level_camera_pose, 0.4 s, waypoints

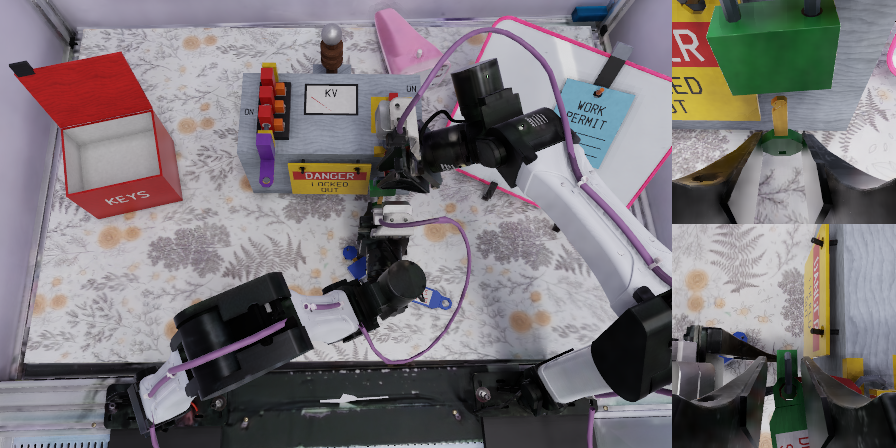R 72 685 300, -86 51 -1, -3 -3 100, 26. L 78 815 296, 0 11 99, 100 0 0, 25. Camera 893, 0 95 31, 100 0 0
R518671325414551499497497600026 L519704324500511599600500500025

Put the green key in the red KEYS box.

R523661326414550500498495600026 L514700314494510599600506506014
